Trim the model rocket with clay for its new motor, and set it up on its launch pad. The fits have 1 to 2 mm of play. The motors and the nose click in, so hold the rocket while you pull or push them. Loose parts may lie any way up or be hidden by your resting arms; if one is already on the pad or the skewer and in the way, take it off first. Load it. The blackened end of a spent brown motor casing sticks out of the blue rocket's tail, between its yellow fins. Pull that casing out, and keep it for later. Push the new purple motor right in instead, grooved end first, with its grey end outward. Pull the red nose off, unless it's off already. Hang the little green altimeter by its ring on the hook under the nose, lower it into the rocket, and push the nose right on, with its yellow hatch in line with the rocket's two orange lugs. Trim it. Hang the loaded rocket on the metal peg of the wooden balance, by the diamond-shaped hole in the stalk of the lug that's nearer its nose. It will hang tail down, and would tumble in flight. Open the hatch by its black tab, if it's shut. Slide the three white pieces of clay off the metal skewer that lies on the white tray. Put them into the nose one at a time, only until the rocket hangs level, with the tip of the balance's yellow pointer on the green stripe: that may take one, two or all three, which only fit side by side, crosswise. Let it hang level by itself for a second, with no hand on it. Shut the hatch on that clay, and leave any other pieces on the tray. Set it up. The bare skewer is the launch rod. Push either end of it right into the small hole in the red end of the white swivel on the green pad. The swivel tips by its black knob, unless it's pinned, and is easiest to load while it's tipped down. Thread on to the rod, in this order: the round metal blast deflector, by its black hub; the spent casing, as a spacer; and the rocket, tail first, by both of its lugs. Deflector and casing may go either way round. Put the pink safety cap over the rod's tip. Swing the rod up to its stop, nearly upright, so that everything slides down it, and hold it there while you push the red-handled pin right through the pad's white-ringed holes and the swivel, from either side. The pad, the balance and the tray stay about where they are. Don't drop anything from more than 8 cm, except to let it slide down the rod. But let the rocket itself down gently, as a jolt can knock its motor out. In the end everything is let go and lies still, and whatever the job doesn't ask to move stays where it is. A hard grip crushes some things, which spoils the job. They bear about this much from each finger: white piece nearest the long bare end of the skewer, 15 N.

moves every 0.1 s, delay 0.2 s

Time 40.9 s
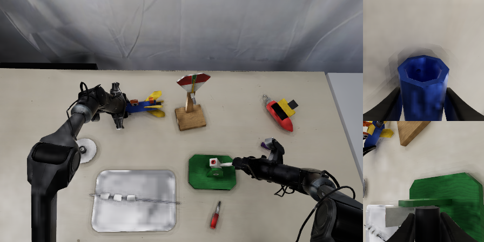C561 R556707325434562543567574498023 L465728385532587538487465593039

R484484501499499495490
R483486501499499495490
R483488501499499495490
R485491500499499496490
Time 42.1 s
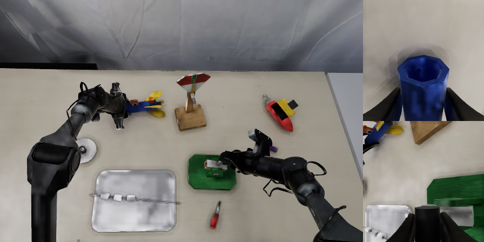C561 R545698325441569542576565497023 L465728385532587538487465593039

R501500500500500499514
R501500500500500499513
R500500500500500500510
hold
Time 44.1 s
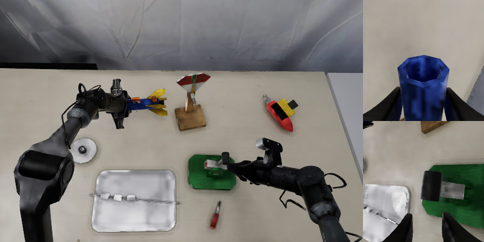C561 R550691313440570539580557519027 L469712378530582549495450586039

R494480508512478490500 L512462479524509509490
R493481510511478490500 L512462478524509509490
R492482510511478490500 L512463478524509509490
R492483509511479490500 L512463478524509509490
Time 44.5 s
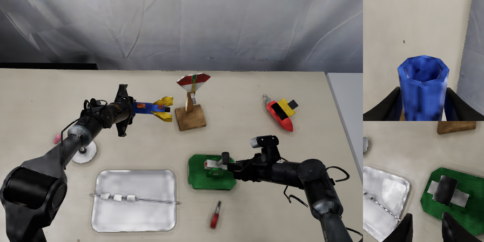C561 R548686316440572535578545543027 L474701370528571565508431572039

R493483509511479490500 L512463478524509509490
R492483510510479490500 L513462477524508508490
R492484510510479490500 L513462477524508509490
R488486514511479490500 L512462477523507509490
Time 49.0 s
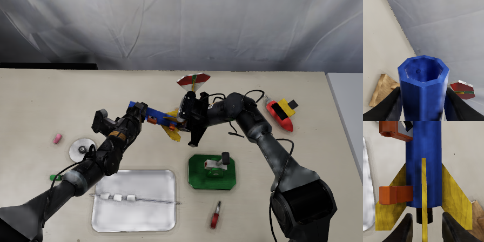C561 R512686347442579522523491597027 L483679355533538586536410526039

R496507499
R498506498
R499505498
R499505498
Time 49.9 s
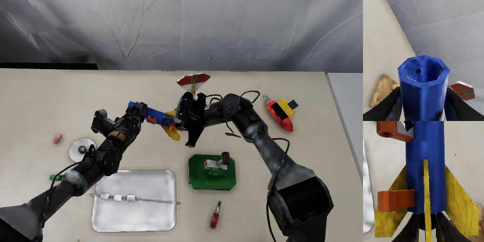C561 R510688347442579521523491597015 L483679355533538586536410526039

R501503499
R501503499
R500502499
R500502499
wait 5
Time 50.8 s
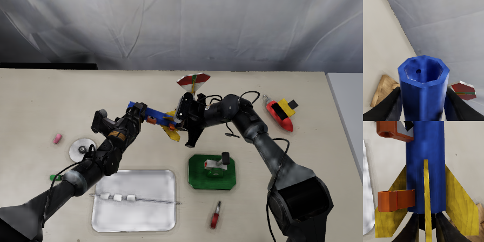C561 R510688347442579521523491597015 L483680355533539586537411526039

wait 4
R501501500 L500498501
R502502500 L500498501501499499490
R502502499 L499497501
R502502499499500499490 L499496502
R502502500 L498496502
R502502500 L497495503501498498490
R503502499500499498490 L497495503502498498490
R504503499 L496494503502498498490
R504503499 L497495503502498498490
R504503499 L498496503501498498490
R504503499 L499497501
R504504499 L501499500500499499490
R504503500
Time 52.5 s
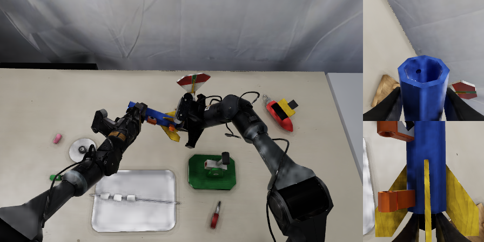C561 R510689347442579521523491597015 L483680355533539586538411526039

R504503500
R510503498 L500498501
R515503497500500500490 L500498501
R521504496 L499497501
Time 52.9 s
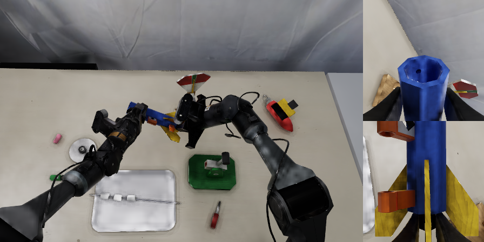C561 R511689346442579520522491597015 L484680354533539586538411526039

R523505496 L496495503
R523504497 L494495504
R523505499 L491495506501497498490
R523505500 L490494506502497498490
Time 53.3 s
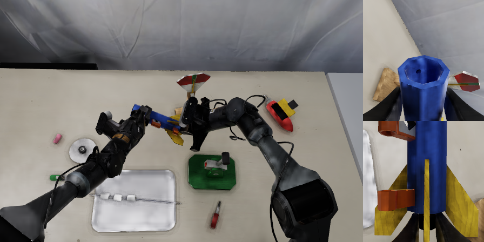C561 R514690344440578519522493597015 L487681353536540584539412526039

R525506501 L489495507502497498490
R526506501 L488494507502496498490
R527507501500502497490 L487494508502496499490
R529508501500502497490 L485495509502495499490
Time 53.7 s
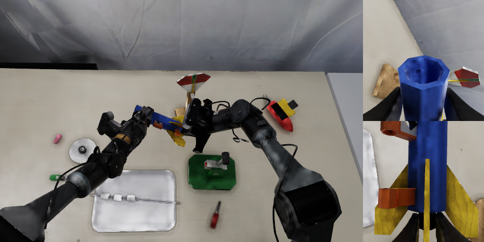C561 R515690343439577519522493597015 L488681352537541583539412526039

R527508502501502497490 L484494509503495499490
R526508503501502496490 L483494510503495499490
R525508504500502496490 L481494511503494499490
R524507503500502496490 L481494511503494499490
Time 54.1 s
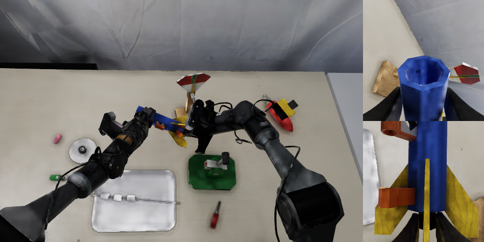C561 R516690343438576519522493597015 L489681351538541583539412526039

R524508503500502496490 L481494511503494499490
R514504502501501497490 L489497506502497500490
R498496501 L503505497
R493491502 L509512493497504503490
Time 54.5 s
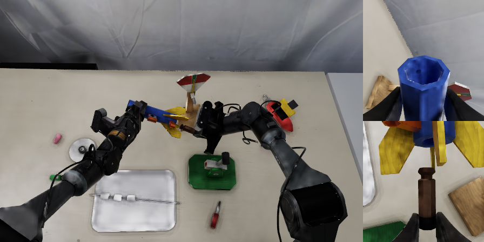C561 R526695344444580520524493597015 L481676357531534589533409524039

R493491502 L509512493496504503490
R494491502 L506511494496503503490
R496492502 L504510496497502503490
R497493502 L502508497
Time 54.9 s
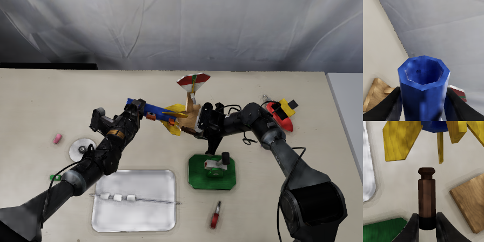C561 R525695343443580520523492597015 L483677356533536587534409525039

R498495502 L501506499
R499497501 L500505500
L499504500
L499503500
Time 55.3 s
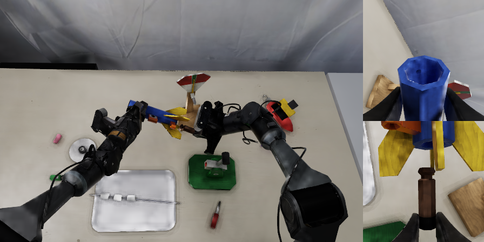C561 R524693344442579521523491597015 L484678355533537587536410525039

hold
hold
hold
hold
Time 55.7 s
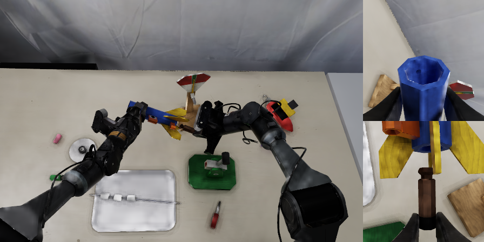C561 R524693344442579521523491597016 L483679355533538586536410526039

hold
R515504499499500499490
R529508497498500498490
R540512496498500497490
R545514495496500494490
R546515497494499492490
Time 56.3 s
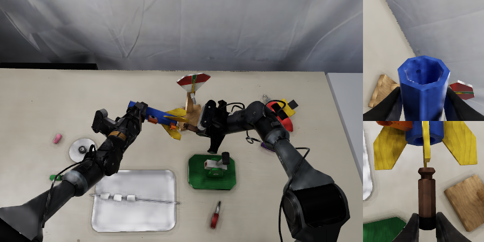C561 R530694345443579522525491596016 L483679355533538586536410526039

R547514499493499490490
R546517501493499490490
R545522502493500490490
R542524501493500491490
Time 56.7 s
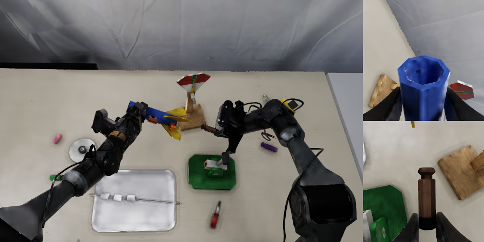C561 R545696346451585519524492597016 L483679355533538586536410526039

R539529501493500492490
R537533501494500492490
R535536501494500492490
R535537501495499492490
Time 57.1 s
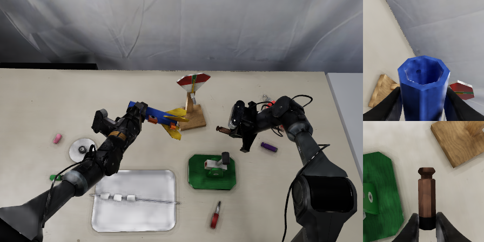C561 R557703348458590515525496597016 L483679355533538586536410526039

R535538503496500492490
R533536504497500493490
R524526503498500494490
R519523502498499495490
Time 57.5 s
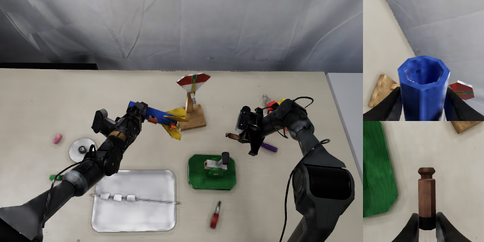C561 R566714348465593510525499597016 L483679355533538586536410526039

R516523502498499496490
R516523502498499497490
R515522501499499497490
R511516500
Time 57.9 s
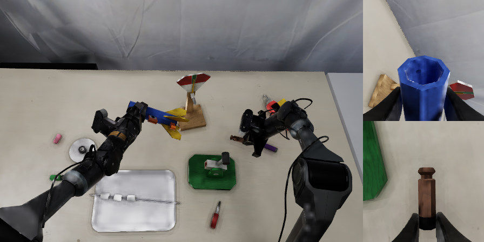C561 R570720349468594508525500597015 L483679355533538586536410526039

R508514500
R506515498
R505516497
R505517496
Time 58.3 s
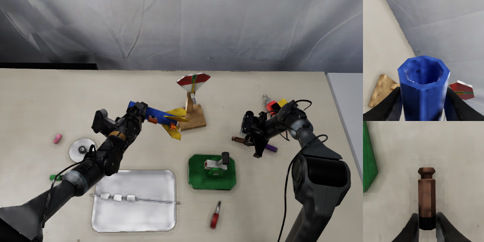C561 R572723350469595509525499597015 L483679355533538586536410526039

R504517495
R504518494
R503515494
R503512494
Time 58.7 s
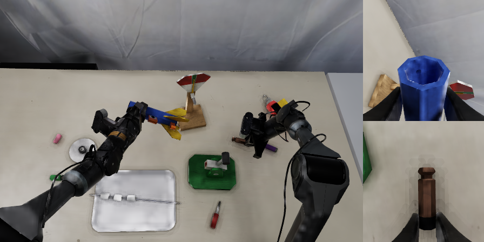C561 R573726350470595509524498597015 L483679355533538586536410526039

R503509495
R503509494
R502507495498501500515
R501504497498500500515
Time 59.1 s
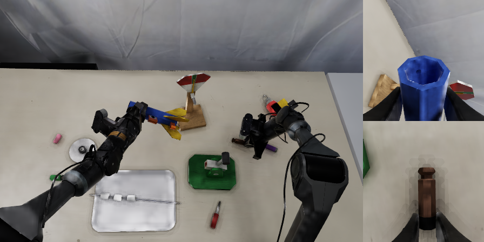C561 R573728350470595509524499597015 L483679355533538586536410526039

R500502499499500500512
hold
hold
hold
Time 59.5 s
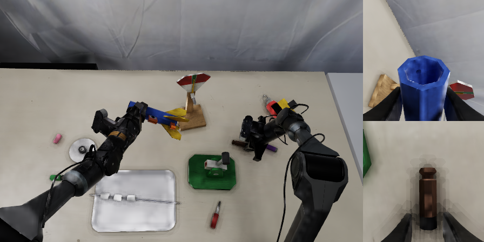C561 R573729349470595507524500597029 L483679355533538586536410526039

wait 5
R504482500
R509464498500501499500
R522464495500504499505
R533471491499506498505
R527485491499505499500
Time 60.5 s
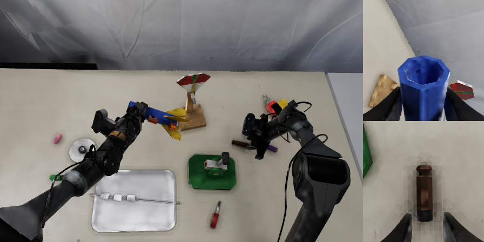C561 R576722349471595509526499597031 L483679355533538586536410526039

R529494490498505499500
R530497491498506499500
R531498490498506499500
R522497492499504499500
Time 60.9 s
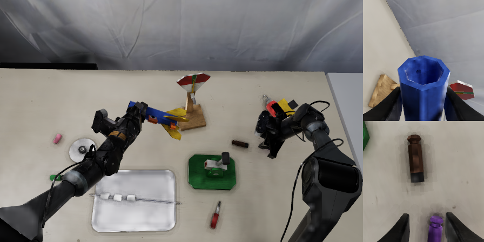C561 R587720348473596511534499594034 L483679355533538586536410526039

R518497493499503499500
R515498493499502499500
R515498494499502499500
R514498494499502499500
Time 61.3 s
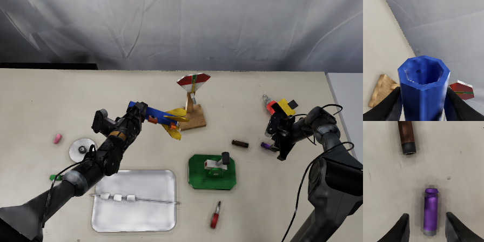C561 R595720346475596512539499592034 L483679355533538586536410526039

R512498495
R510498496499501500500
R509498496499501500500
R508499496
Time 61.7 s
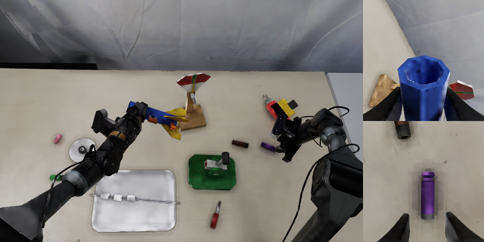C561 R599720345477596512542499591034 L483679355533538586536410526039

R508499495498501500500
R505499496
R502499496
R500500497
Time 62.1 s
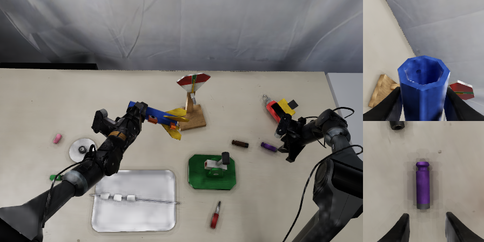C561 R602720345478597513543498590034 L483679355533538586536410526039

R499500497
R499500497
R499499496
R499499497
hold
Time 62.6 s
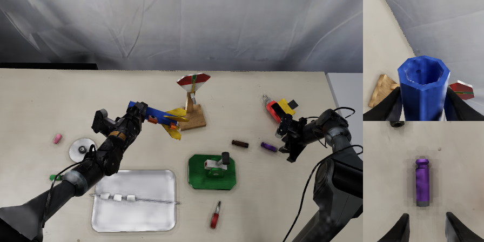C561 R602720345477597512543499590034 L483679355533538586536410526039

hold
hold
hold
R498508501
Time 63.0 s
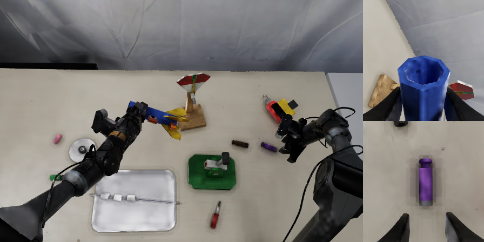C561 R602720344477597511543500590034 L483679355533538586536410526039

R497515502
R496520503
R495520502501501500500
R494518502
R494515502
R494513503
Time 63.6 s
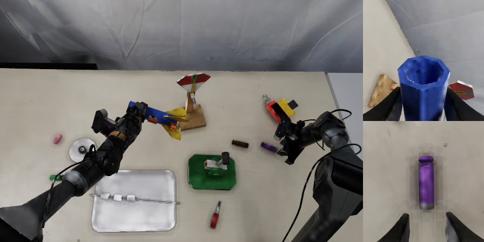C561 R602725344477597510544501590034 L483679355533538586536410526039

R494513502
R494513502
R494513502
R495510501
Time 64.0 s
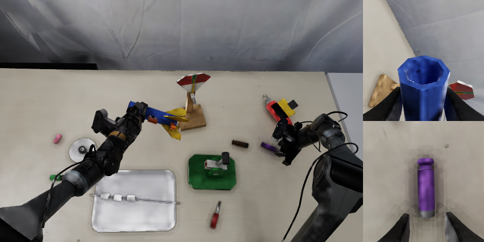C561 R601728344477597511544500590034 L483679355533538586536410526039

R495506501
R496504500
R496504500
R496504500
